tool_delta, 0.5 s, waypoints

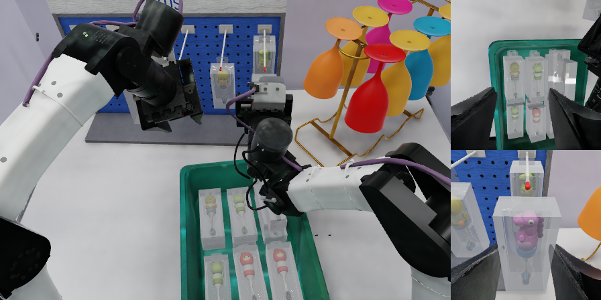R 58 513 574, 7 -18 98, 100 0 -8, 48. L -101 469 475, 16 82 55, 96 -25 9, 59. Camera 751, -3 76 65, 100 4 0

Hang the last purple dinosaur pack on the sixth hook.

R494499522500501501487 L500500500499500500499
